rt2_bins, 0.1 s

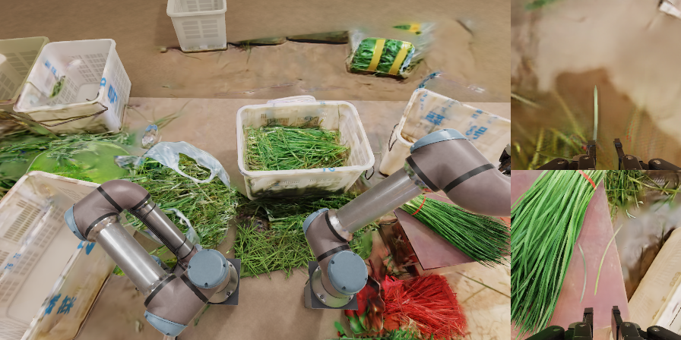R 400 -879 550, 0 0 -100, 100 0 0, 20. L 49 482 74, 0 0 -100, -56 83 0, 19. Camera -174 49 1438, 54 3 -84, 3 -100 -1

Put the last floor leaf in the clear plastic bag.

0 128 128 128 128 128 128 198 127 127 127 128 128 128 198
